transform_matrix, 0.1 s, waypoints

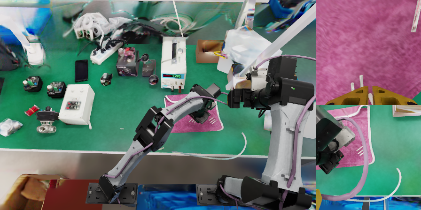R 277 -275 308, 46 0 -89, -1 -100 -1, 94. L 342 -152 37, 11 -11 -99, -73 -68 0, 3. Camera -86 35 887, 51 1 -86, 1 -100 0
right matrix: 0.890 -0.006 0.457 0.277 -0.009 -1.000 0.004 -0.275 0.457 -0.008 -0.890 0.308; gripper: 0.094
left matrix: 0.672 -0.733 0.106 0.342 -0.725 -0.680 -0.109 -0.152 0.152 -0.003 -0.988 0.037; gripper: 0.003

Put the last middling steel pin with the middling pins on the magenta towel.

right matrix: 0.889 -0.006 0.457 0.277 -0.009 -1.000 0.004 -0.275 0.457 -0.007 -0.889 0.308
left matrix: 0.676 -0.731 0.091 0.341 -0.724 -0.682 -0.098 -0.154 0.134 0.000 -0.991 0.020; gripper: 0.000
